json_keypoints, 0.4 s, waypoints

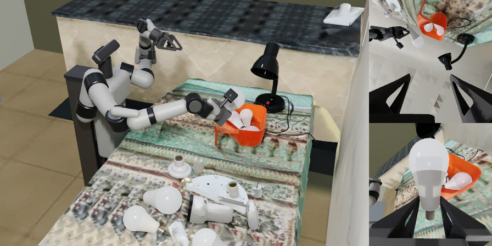R 524 -5 213, 2 88 -48, 86 -26 -44, 44. L 246 204 365, 93 -9 -36, -6 92 -38, 89. Camera 888 -1449 1169, -28 77 -56, 94 34 0
{"right": {"points": [521.1, -110.0, 270.2, 496.1, 3.8, 227.3, 551.4, -12.9, 198.9]}, "left": {"points": [134.4, 215.1, 408.6, 242.5, 254.8, 344.4, 248.8, 153.7, 385.7]}}

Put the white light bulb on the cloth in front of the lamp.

{"right": {"points": [520.2, -109.7, 282.8, 514.5, -0.9, 231.4, 531.9, -5.9, 222.9]}}
